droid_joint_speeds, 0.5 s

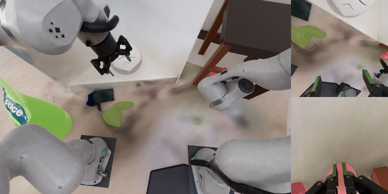R joints -34 38 26 -151 34 209 146, 426 -407 41, 29 -8 -95, 22 98 -2, 14. L joints -26 -37 6 -151 -7 120 -61, 345 146 418, 4 -20 -98, 70 -69 17, 87. Camera 63 7 824, 36 6 -93, 9 -100 -3

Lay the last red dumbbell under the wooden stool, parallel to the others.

[-0.01, 0.02, 0.01, 0.02, -0.01, 0.02, 0.00, 0.84, 0.00, 0.00, 0.00, 0.00, 0.00, 0.00, 0.00, 0.02]
